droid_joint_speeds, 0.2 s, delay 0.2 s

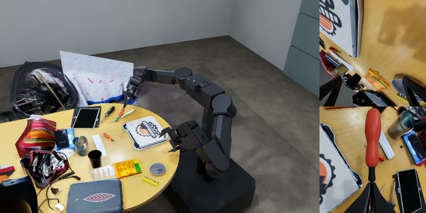R joints -67 61 52 -117 -66 7 78, 553 -241 198, 59 21 -78, 72 -57 39, 5. L joints 55 -40 -44 134 -18 -89 -8, 461 105 95, 42 -48 -77, -11 81 -57, 98. Torso joints 140. Base. Camera 1177 1224 1272, -43 -71 -56, -86 52 0

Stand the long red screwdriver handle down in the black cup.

[-0.27, -0.32, 0.12, 0.46, 0.24, 0.88, -0.13, 1.00, -0.70, 0.22, 0.22, 0.29, 0.01, 0.75, -0.59, 0.00, 0.000, 0.000, 0.000, 0.00]
